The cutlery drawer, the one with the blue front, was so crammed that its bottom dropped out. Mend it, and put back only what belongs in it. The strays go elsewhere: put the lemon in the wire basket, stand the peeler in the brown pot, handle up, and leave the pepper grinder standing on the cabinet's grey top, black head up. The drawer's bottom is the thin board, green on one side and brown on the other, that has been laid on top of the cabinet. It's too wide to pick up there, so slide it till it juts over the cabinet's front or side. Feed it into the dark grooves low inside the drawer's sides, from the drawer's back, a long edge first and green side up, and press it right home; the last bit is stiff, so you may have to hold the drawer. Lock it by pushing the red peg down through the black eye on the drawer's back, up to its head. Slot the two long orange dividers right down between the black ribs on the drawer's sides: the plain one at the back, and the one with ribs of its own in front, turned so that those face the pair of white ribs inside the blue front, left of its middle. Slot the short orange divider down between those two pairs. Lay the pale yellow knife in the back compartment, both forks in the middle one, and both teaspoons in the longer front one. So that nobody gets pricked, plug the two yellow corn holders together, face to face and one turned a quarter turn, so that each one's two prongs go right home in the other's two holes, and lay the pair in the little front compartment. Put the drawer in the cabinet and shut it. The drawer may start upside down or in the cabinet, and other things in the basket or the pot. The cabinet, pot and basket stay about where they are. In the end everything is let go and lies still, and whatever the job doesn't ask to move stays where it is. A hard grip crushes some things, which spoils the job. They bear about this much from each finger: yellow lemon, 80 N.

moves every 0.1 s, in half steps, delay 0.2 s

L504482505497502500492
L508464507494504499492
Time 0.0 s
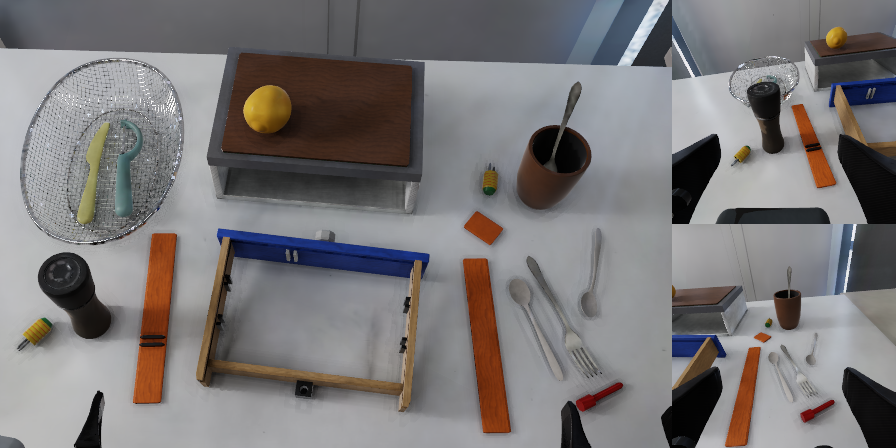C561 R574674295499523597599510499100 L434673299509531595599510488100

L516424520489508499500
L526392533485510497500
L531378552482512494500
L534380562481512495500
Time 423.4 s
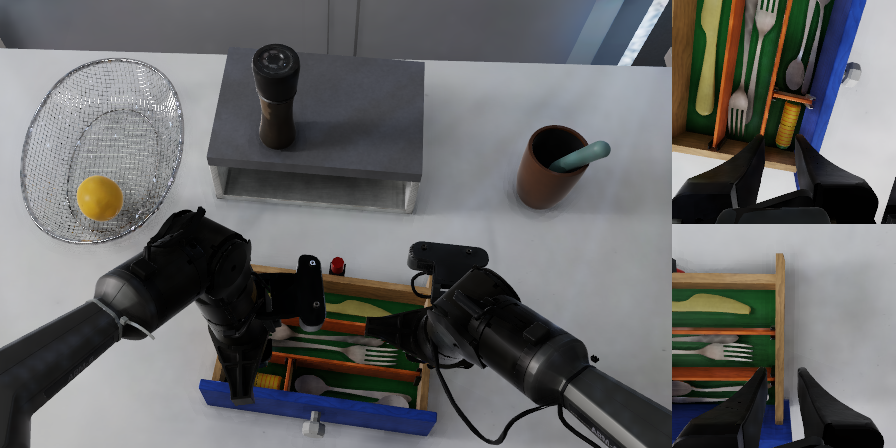C561 R532692317503597523599500486025 L483690314513599496514494401026

R497494503 L486500521508450494500
R497494503 L483500521508450494500
R497494503 L482500522508450494500
R498494501 L482500522508448494500
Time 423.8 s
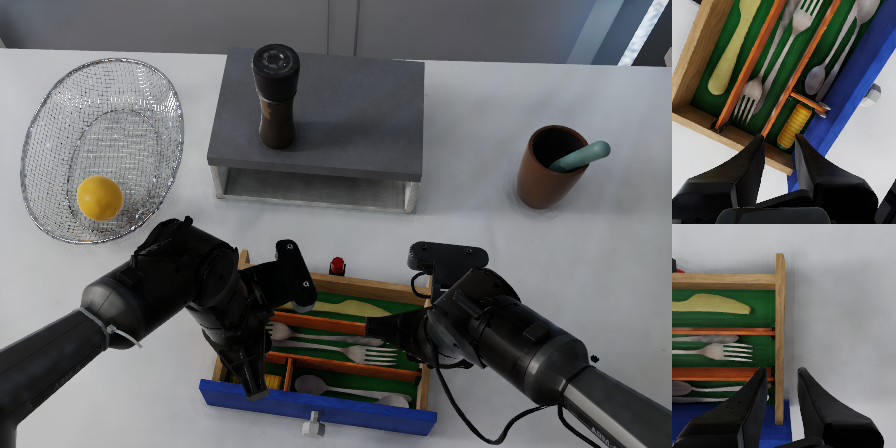C561 R532692317503597523599500486025 L482690316515599502540496409026

R500496500 L483500521509448495500
L483500521509450495500
L483500521509450495500
L483500521509450495500
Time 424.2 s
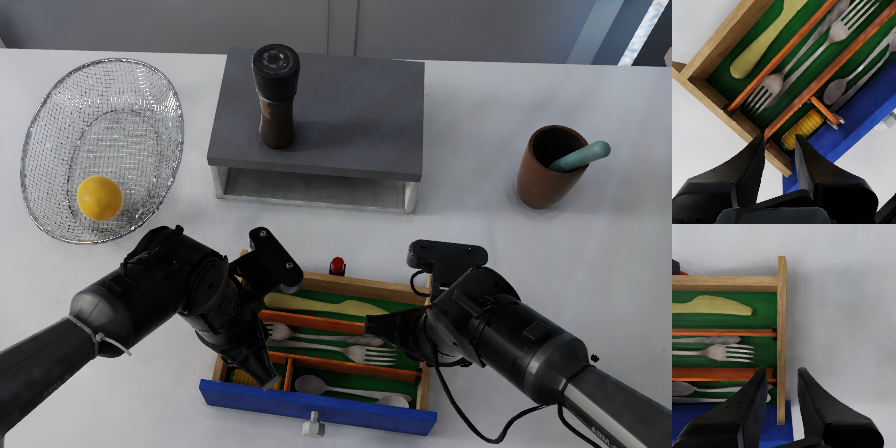C561 R531691318503597524599501486025 L480691319514599508564497423026

L483500521508450494500
L483498521508450494500
L485498520509450492500
L483498521511450494500
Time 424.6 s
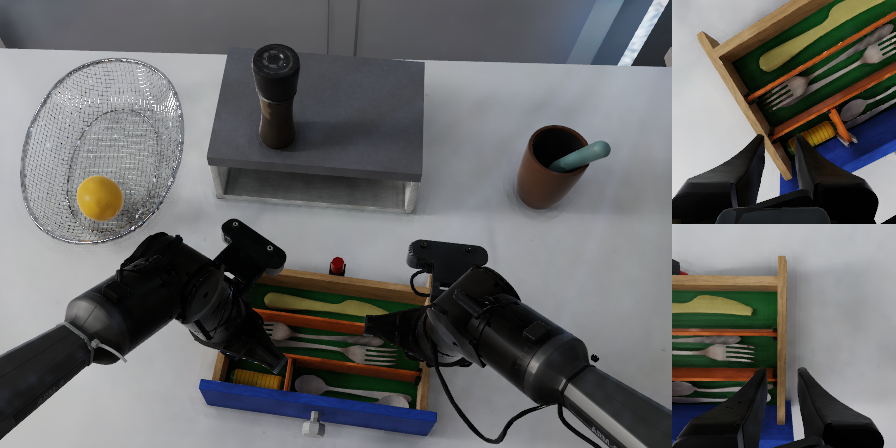C561 R531691318502597524599501486025 L478691321512598515582499443026

L485500520509450495500
L487500518509454495500
L488500517508456494500
L493500513508466494500
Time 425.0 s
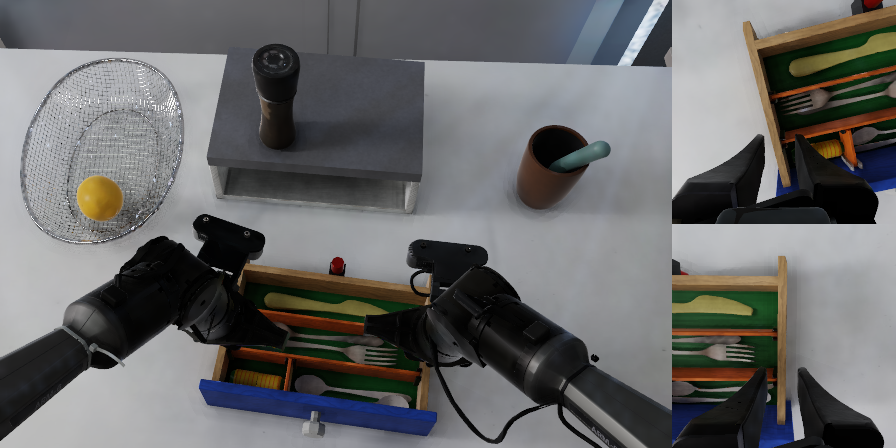C561 R531691318502597523599501486025 L475691324507598521595499468026

L495500509506476495500
L498500507506488498500
L501500504504494499500
hold
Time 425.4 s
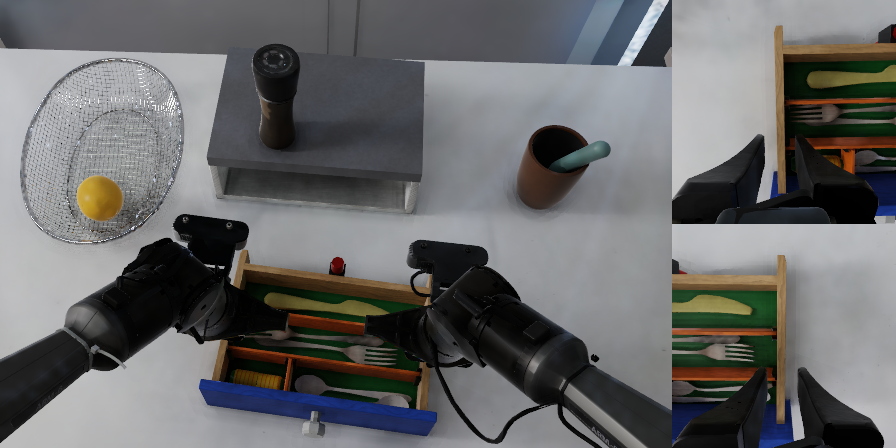C561 R531691318503597523599501486025 L474691326504597524599499487026

hold
hold
hold
hold
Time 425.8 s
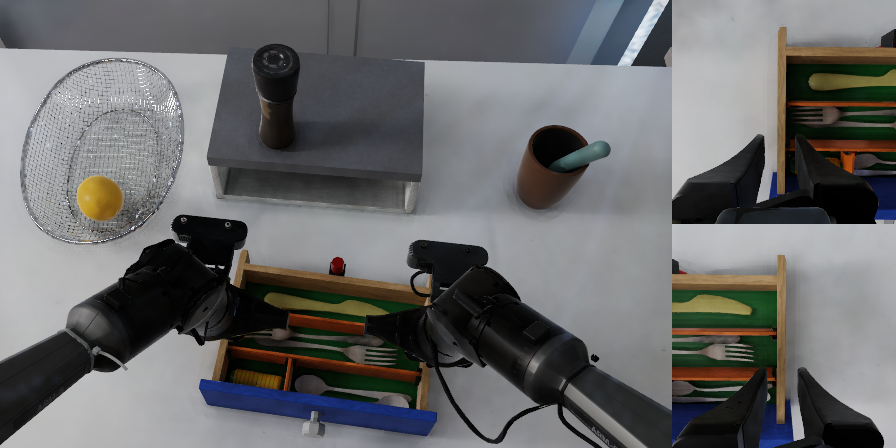C561 R531691318503597523599501486025 L474691326504597525599499489026

hold
hold
hold
hold
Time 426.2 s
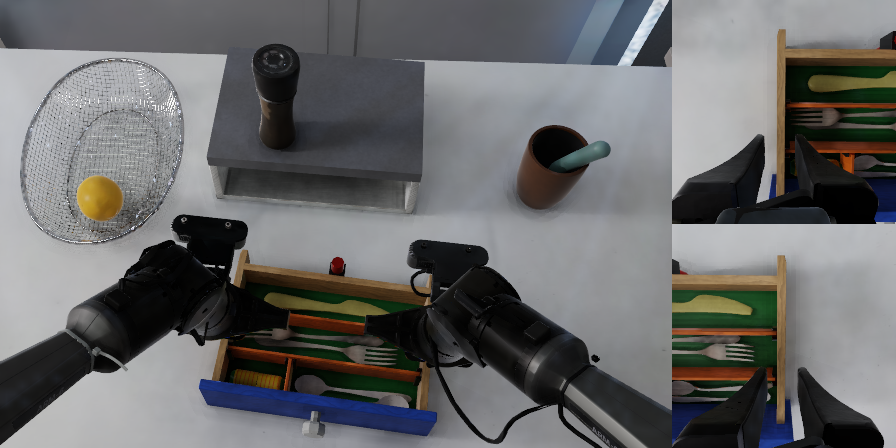C561 R531691318503597523599501486025 L474691327504597526599499488026

hold
R498510501 L500508503
R500520503 L500516503
R498540504 L501534507500500497500
R499556506 L501546507
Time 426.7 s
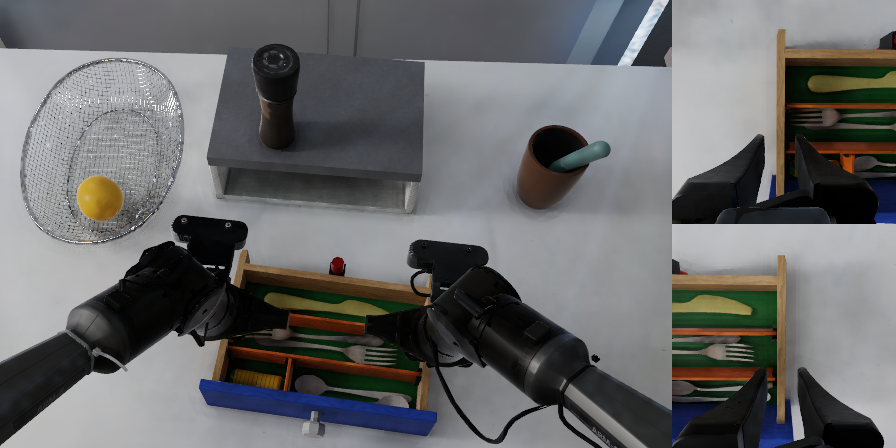C561 R531691318502597524599501486025 L474692327505596526599499488026

R501558502 L501544507
R504554502 L499540506
R505548503 L498534507
R505544503 L496532508
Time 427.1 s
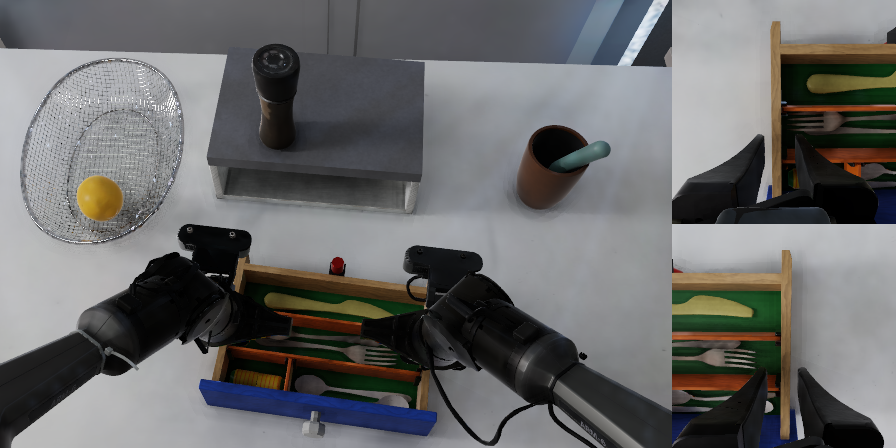C561 R530696318501597524599502486025 L475697327506596527599497487026

R507536502 L495522507
R507532502 L495520507
R507532502 L495520507
R508534501 L494524505
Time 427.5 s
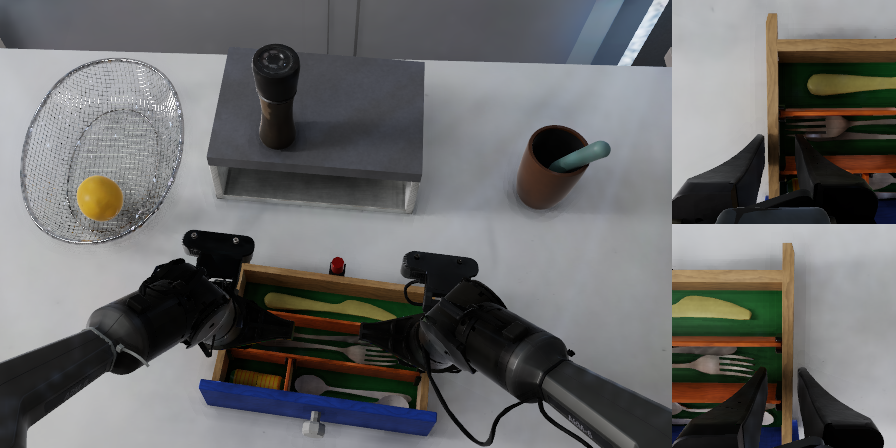C561 R530701319501597524599503485025 L475701328506596527599497487026

R508532501 L492522506
R507530499 L492520506
R507530499 L492518506
R509526498 L494514505
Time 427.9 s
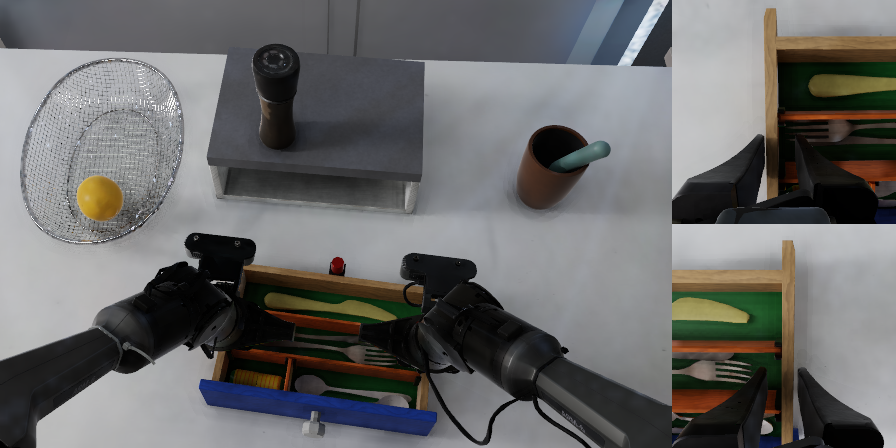C561 R530703320501597524599503485025 L475704328506596527599497487026

R509522498 L493510503
R507518497497500497475 L494508502498498501474
R507518497497500497475 L493508501498498501474
R503518497497498497489 L496506501498498501488
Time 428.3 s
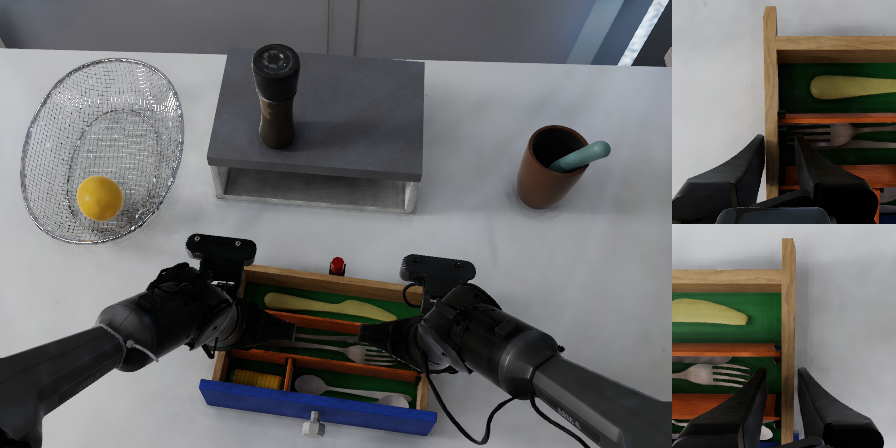C561 R531704320501597524599502485019 L475705329506596527599497487019

R497516497499498498492 L500506500499500498492
R497516497499498498492 L500506500499500498492
R497516497499498498492 L500506500497500500492
R497516497 L500506500
R497516497 L500506500
R499516498 L500506500
R500514500 L500506500
R499514498 L500506500
R499514498 L500506500
R499514498 L500504500
R499514498 L500504500
